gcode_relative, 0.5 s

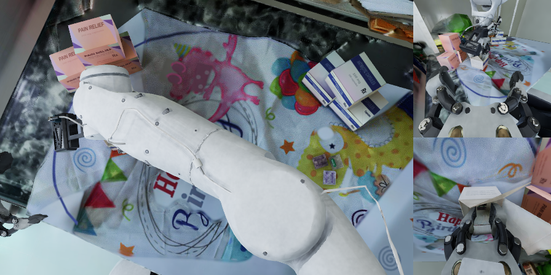R 406 170 43, 8 9 -99, 97 21 10, 30. L 270 316 124, 62 -78 6, -78 -62 0, 120. Camera 217 -8 921, 20 1 -98, 7 -100 0

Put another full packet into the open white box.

T1 G91 G1 X0.1 Y-0.4 Z52.6 A-0.1 B0.1 C0.0 S29.5
